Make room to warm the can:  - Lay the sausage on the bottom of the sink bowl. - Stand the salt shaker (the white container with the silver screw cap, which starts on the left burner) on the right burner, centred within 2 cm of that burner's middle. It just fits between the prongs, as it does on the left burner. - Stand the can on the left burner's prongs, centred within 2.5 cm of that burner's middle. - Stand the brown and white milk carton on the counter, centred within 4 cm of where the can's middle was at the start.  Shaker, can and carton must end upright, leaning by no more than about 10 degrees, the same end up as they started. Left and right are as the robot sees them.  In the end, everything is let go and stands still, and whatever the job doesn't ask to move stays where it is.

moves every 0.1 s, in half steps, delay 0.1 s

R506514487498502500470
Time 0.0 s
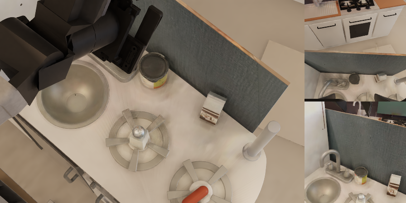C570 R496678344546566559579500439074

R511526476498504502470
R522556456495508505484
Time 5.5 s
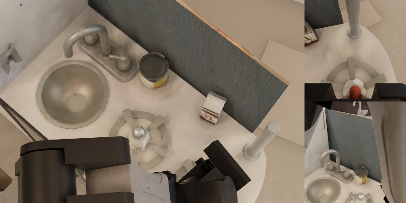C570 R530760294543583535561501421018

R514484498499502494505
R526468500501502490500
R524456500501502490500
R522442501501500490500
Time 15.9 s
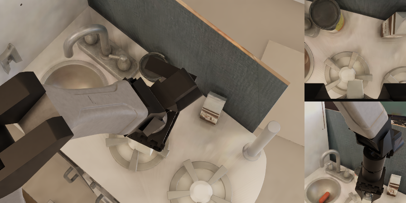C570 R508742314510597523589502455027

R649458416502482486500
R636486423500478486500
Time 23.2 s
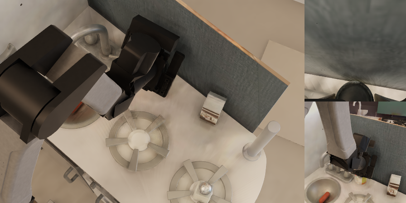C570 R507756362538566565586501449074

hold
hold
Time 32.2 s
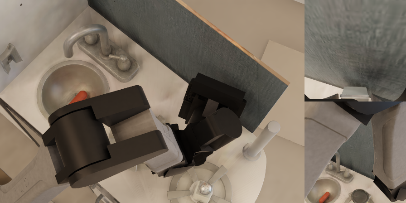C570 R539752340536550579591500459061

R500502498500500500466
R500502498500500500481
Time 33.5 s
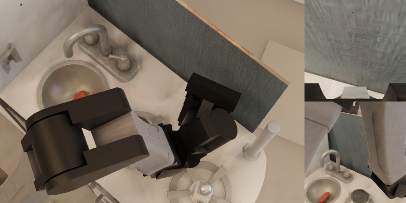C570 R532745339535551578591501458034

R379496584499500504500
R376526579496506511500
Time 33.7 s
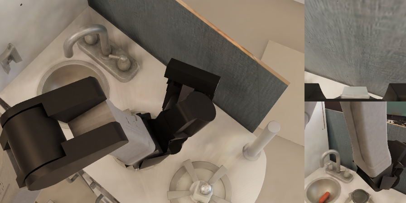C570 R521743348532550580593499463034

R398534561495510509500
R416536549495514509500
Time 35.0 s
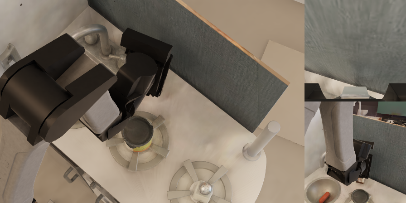C570 R507752362535551579591500459034

R501496504
hold
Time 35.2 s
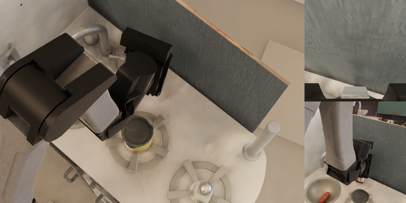C570 R507752362535551579591500459034

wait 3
R503498504
R505500507502500500500
R505496507504500497526
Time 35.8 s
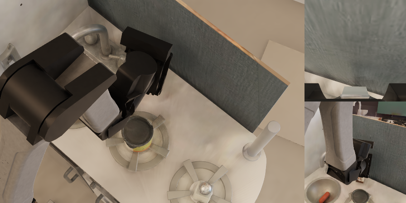C570 R507751363535550579591500459034

R503498504502500500526
R500492498500500500517
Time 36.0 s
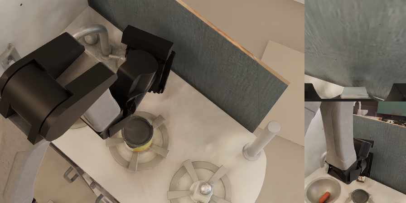C570 R508751364536549580591500459053

R497486496500500500500
R493476493
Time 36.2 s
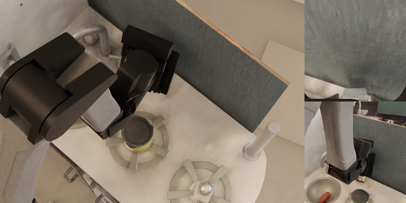C570 R508751364536549580591500459060

R490464487498500500500
R500414500504500497500
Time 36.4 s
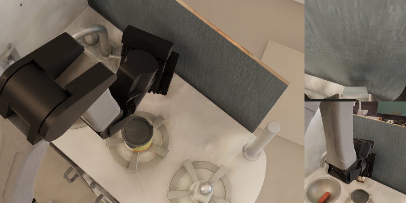C570 R507750363535550579591500459060

R510372511509500493500
R507370509509500493500
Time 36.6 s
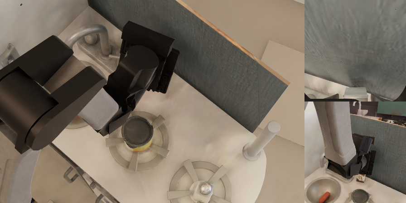C570 R507743363535552578591501459060

R505386503507500493500
R497432496502500498500
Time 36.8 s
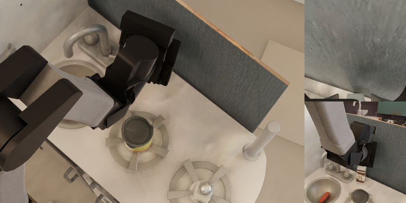C570 R508734364535550579591500459060

R495466493498500500500
R497484494
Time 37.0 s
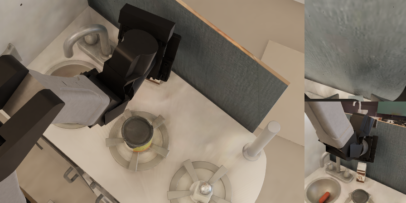C570 R507732363535551579591501459060

R500482498
R502478502
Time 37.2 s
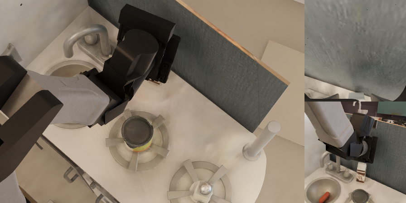C570 R507732362534552578591501459060

R502478502
R502478502
R502478502
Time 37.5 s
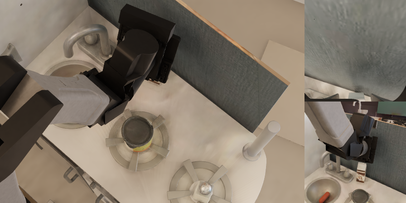C570 R507732362534552578591501459060

R502480502
R500488502
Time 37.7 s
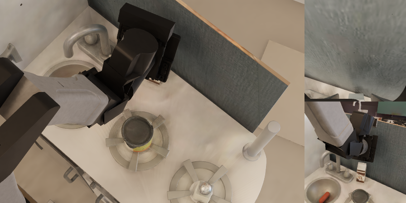C570 R507730363535551579591501459060

hold
hold
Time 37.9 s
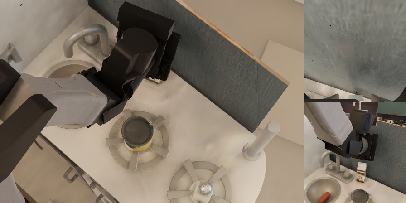C570 R507730363535550579591500459060

hold
hold
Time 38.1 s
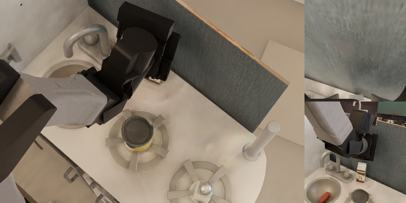C570 R507730363535550579591500459060

hold
hold
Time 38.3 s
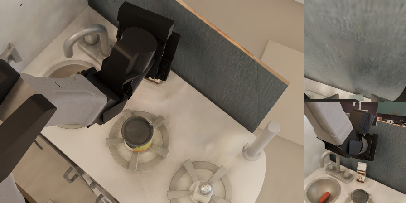C570 R507730363535550579591500459060

hold
hold
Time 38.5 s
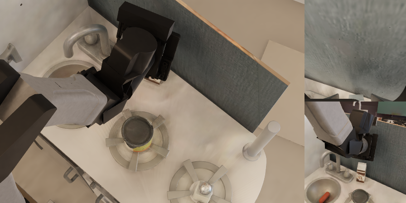C570 R507730363535550579591500459060

hold
hold
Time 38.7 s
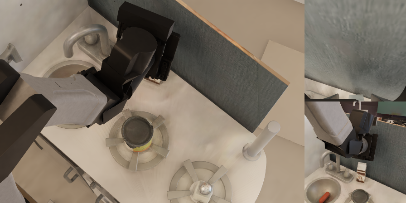C570 R507730363535550579591500459060

hold
hold
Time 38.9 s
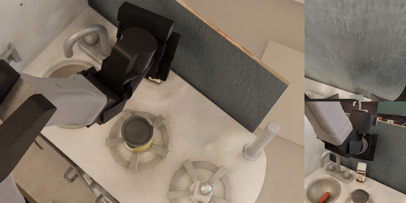C570 R507730363535550579591500459060

hold
hold
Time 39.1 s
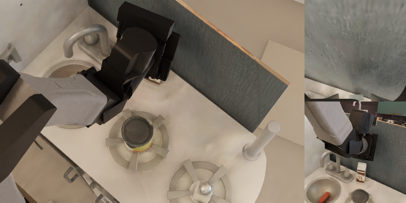C570 R507730363535550579591500459060

done
